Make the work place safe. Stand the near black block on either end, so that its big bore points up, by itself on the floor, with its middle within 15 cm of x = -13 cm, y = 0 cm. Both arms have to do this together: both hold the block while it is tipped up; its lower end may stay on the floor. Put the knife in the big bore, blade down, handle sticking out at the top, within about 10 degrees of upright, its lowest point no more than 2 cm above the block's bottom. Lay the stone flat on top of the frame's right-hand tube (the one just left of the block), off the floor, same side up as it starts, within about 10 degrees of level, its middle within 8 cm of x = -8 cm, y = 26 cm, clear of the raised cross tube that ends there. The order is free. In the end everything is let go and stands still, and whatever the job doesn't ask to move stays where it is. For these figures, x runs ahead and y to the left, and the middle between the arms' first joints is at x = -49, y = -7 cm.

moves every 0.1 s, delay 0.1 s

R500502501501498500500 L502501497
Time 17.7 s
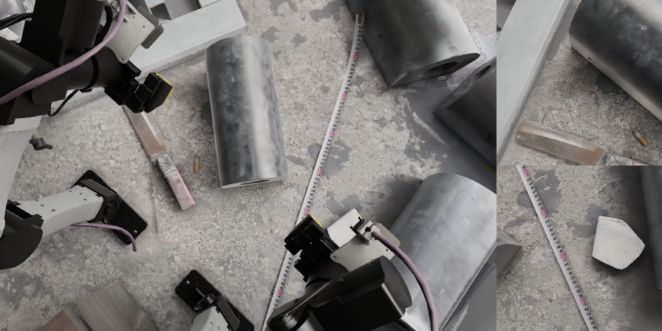C584 R535647235535587535571500430094 L453646311534587536575499434094

R499504503501497500500 L504502495501499500500
R498508507503493500500 L509504489502497500500
R497509510505489499500 L513502484504495499500
R494513514508484499500 L514502478506492498500
R492514516510480499500 L515502475508490497500
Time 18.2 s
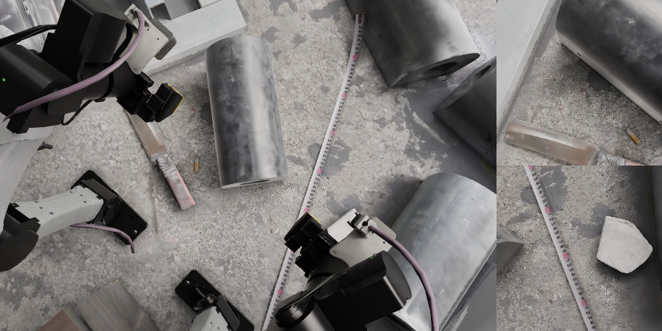C584 R535652237530587539577502436094 L458650306533587536574499433094

R489516518511477499500 L516506473508487497500
R488518520512475499500 L516508473508485496500
R489510515510481498500 L508504485507486497500
R488509515511481498500 L507505486508485496500
R489510517512480497500 L511506483510485495500
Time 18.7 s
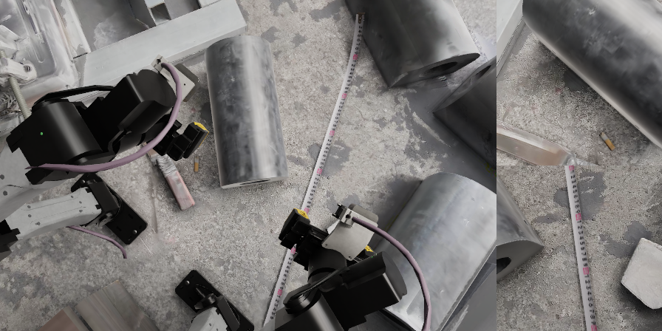C584 R533661243520583552589507455094 L466655294531585543578503438094

R490507513510483498500 L508504485508487495500
R489510514510482498494 L508504487509485494500
R490512516512480498494 L511506485511485492500
R490511513510483499500 L509505487509488493500
R490512514511482499500 L509507488510487492500
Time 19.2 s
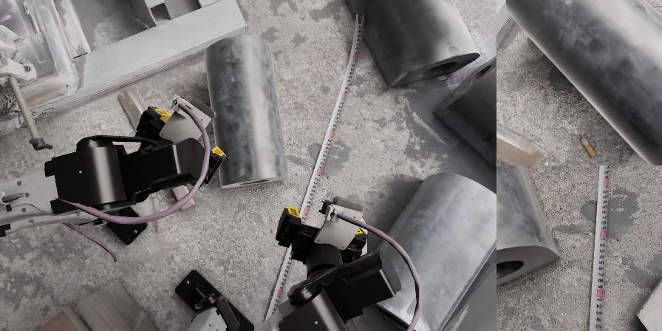C584 R530669248507576564597510477089 L473661283529579553583506445094

R490516517512481498500 L512509485511487492500
R491514514510484499500 L510509487509489493500
R489515514510483500500 L511511488510488492500
R489516516512481499500 L513513485512487490500
R490514513511484499500 L512511488511489492500
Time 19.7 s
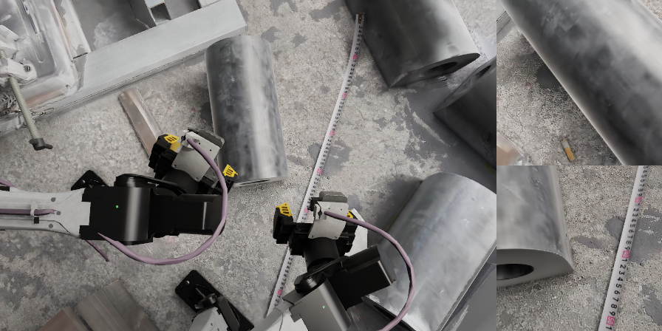C584 R528677253495569572600509498089 L477668274528572563588507453094

R487516514512483499500 L512514488511489490500
R487515516513481498500 L513514487512489488500
R488513514511484499500 L511512489511491490500
R488513513511484499500 L511513491511491490500
R487510514512485498500 L510510492510492489500
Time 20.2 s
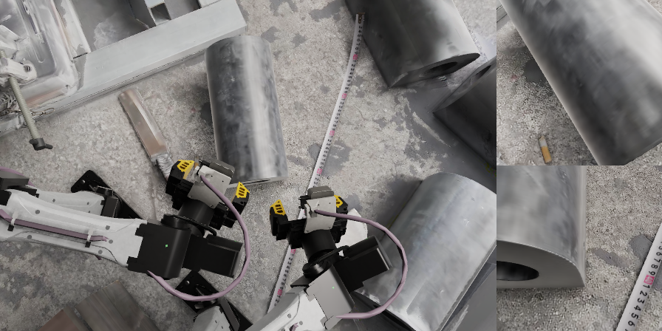C584 R525685256483562576598507516089 L481677267525564573592508462094

R486512514512485499500 L510511491510494490500
R487507511509488500500 L508505495508495492500
R489504510508490500500 L507503497507496492500
R491502510508491500500 L507502497506497493500
R491504509508492500500 L506503496506498494500
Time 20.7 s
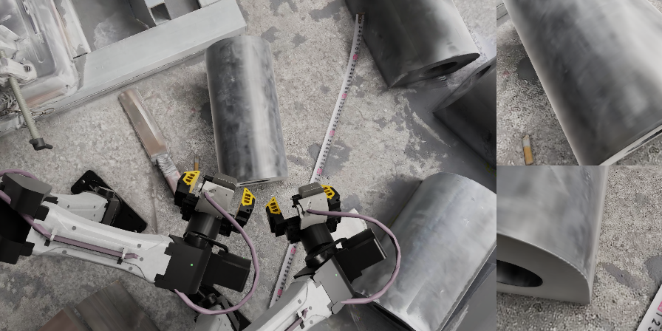C584 R522690259475557578596504528089 L483682264524558578594505468094

R491504508507492501500 L506503496506498495500
R491502508506493501500 L506503497506498495500
R492501508506494501500 L506503497506499495500
R492500507506494500500 L506502497506499495500
R492501506505495501500 L505501498505500496500
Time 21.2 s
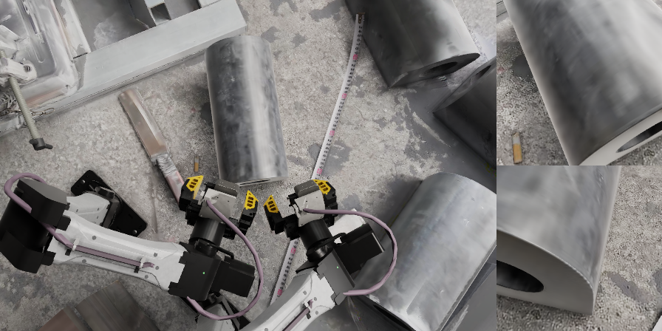C584 R521692261470554579594502534089 L485685263523554581596504471094

R493500505505496501500 L504499499505500496500
R494498505504496501500 L503497499504500497500
R495497504504497502500 L503497499504501497500
R495497504503497502500 L504496499503501498500
R496496504503498502500 L503496500503501498500
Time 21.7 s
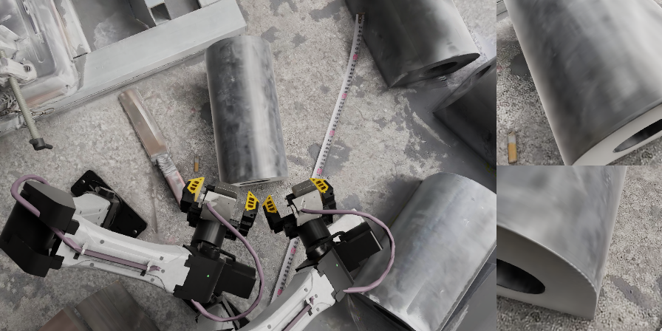C584 R520694261468552579593501537089 L485687262523552582596502472094

R496496504503498502500 L503496499503501498500
R496496504503498502500 L503496499503501498500
R496496504503498502500 L503496499503502498500
R496496504503498502500 L503496500504502498500
R496496504503498502500 L503496500504502499500
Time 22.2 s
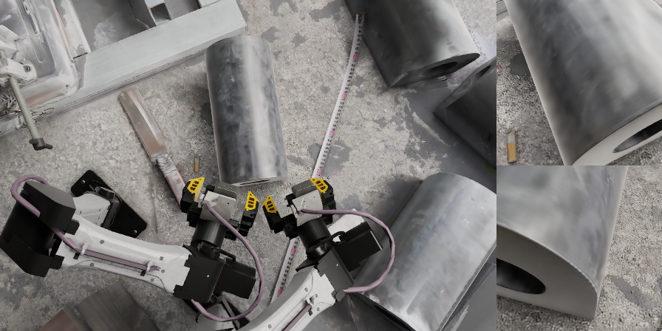C584 R520694261468552579593501537089 L485687262523552582596502472094

R496496504503498502500 L503495500504502499500
R497496504502498501500 L503495499503502499500
R498496503 L503495499503502498500
R500497502 L504495499503502498500
R501497501 L503495499503502499500
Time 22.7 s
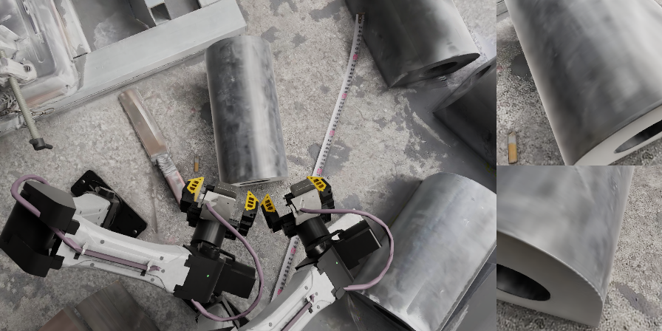C584 R519693262466550579592502538089 L485687262522552582596502472094

R501497501 L503495499503502499500
R501497501 L503495499503502498500
R501498501 L504495499503502498500
R501498501 L503495499503502499500
R501498501 L503495499503502499500
R501497501 L503495499503502498500
R501498501 L504495499503502498500
R501498501 L503495499503502499500
R501498501 L503495499503502499500
R501498501 L503495499503502498500
R497502502502500502500 L503501499505502499500
R492507503503499505500 L503506499508503500500
R487515505504499506500 L502513502508503499500
R483523506503499508500 L502517506508502498500
R483526506504500509500 L501520510508500498500
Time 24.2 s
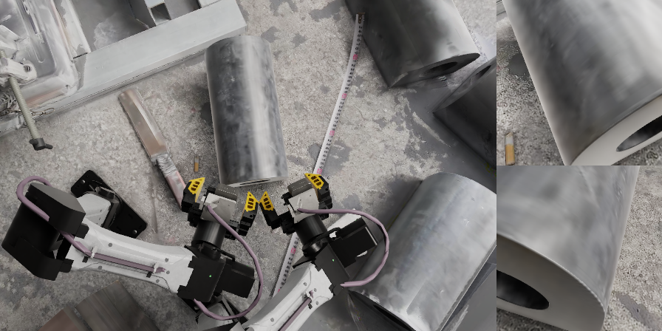C584 R517696265464545582591499541089 L485692263524549584596502471094

R483528506504500510500 L500523513509499499500
R484525506503500511500 L500525514510499499500
R483520507502500512500 L500523515510499499500
R484510504501499511500 L501513513508499499500
R485505505500499511500 L502510512507500499500
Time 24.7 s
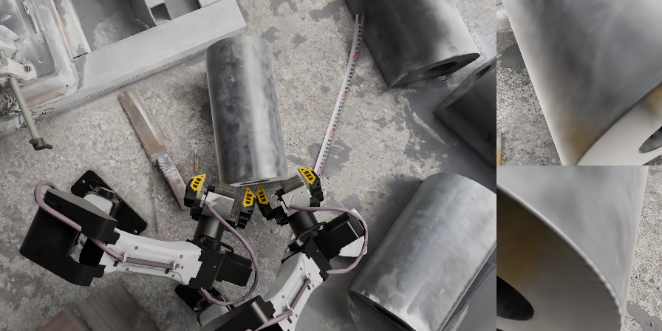C584 R516706269465540585592497540088 L484703266523543587596505472094

R488503508500499508500 L504509511507501499500
R487503506500499508500 L503507509507501501500
R487506505498500508500 L501504509507502503500
R489507506497500507500 L502502510506501501500
R490509504496500506500 L502499511506501501500
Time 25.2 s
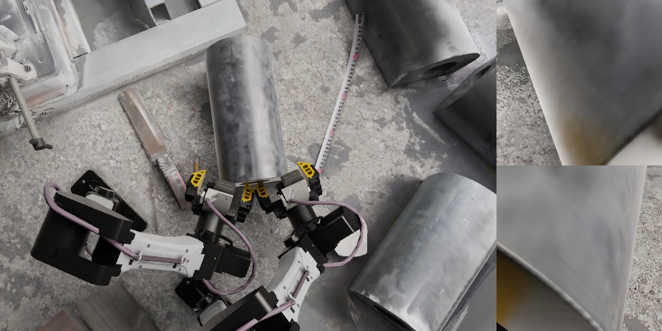C584 R515706272464538585592497540088 L483708269524541588596503472093

R491508503496501506491 L502497511505501500493
R490506505498500505491 L501496512505500500493
R491505505498500504500 L499496512504500501500
R495504503498501504493 L499496509503500501492
R497503503499501504493 L500496508502501501492
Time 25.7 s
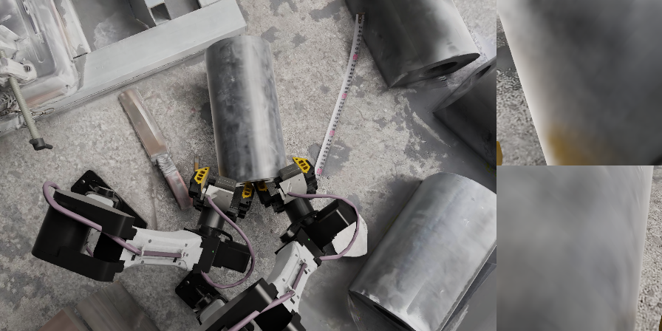C584 R514707275463537585592499540078 L485709271526539588596500471085

R498503502499501503500 L499496507
R499503500498502503500 L498496507503500502500
R499502499 L498496506503500502500
R500502499 L498496506
R500502499 L497496506
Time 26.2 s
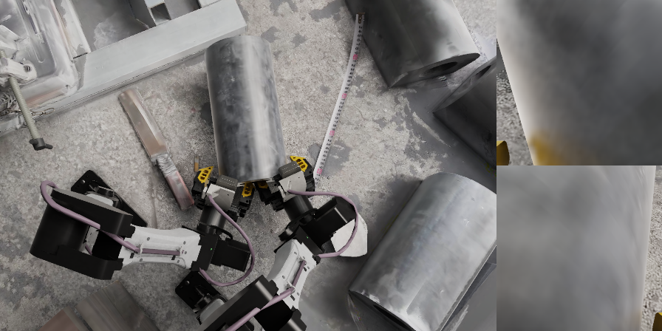C584 R514707276463537585592501540073 L486709271528538588595500470079

R500502499 L497496506
R500502499 L497496506
R500502499 L497496506
R500502499 L497497506
R500502499 L497497505
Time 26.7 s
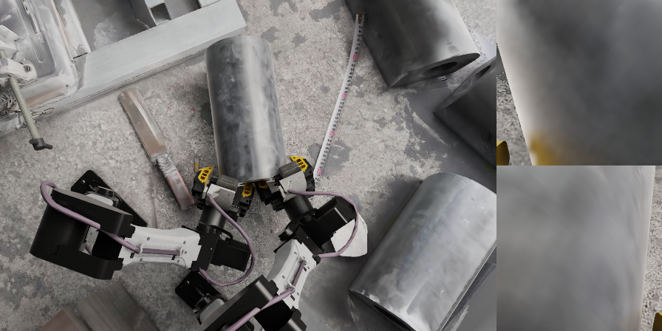C584 R514707276463537585592501540073 L486709271528538588595500470079

R500502499 L497497505
R500502499 L498497504
L497497504
L497497504
L497497504
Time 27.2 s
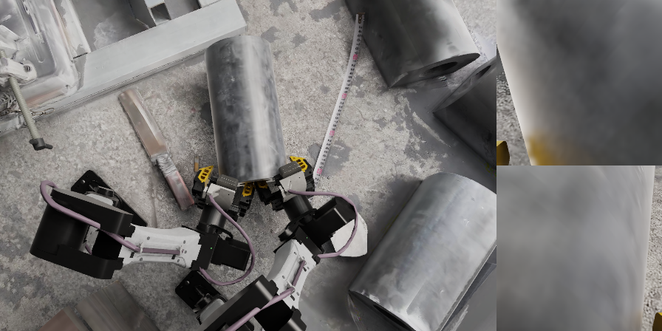C584 R513707276463537585592502539073 L486709271528538588595500470079

L497497504
L497497504
L498497504
L498497504
L498497504
L498497504
